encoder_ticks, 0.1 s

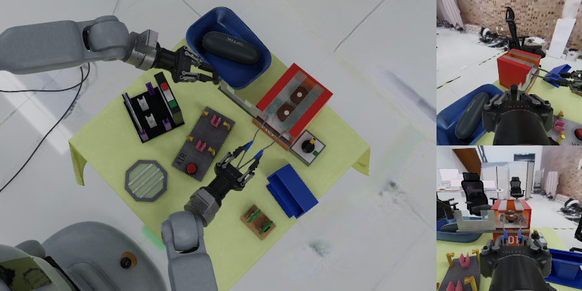R joints -29 55 -46 96 60 2 53, 626 -88 118, 95 8 -29, 9 -100 -1, 43. L joints 0 -39 54 -76 -67 17 23, 681 113 181, 54 -66 -53, -77 -63 0, 19. Camera 361 -228 1448, 15 16 -98, 72 -69 0
1721,2676,1523,3143,2729,2066,2647,43,2043,1599,2665,1184,1285,2240,2306,19

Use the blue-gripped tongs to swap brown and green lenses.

1725,2679,1524,3137,2732,2061,2645,39,2043,1599,2665,1184,1285,2240,2306,13
